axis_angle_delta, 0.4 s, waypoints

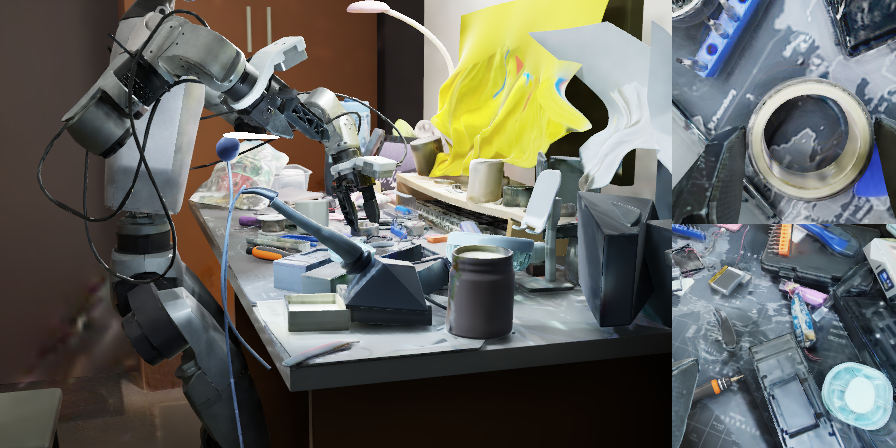R 165 -289 199, 75 30 -59, 35 -94 -2, 82. L 329 9 18, 19 -32 -93, -84 -54 2, 49. Camera -53 -1341 273, 23 96 -18, 97 -24 -1

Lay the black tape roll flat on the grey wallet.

right position: 0.0 0.0 0.0
left position: -0.1 0.1 3.9; rotation: -0.97 -0.19 0.15 2.1; gripper: 0.8
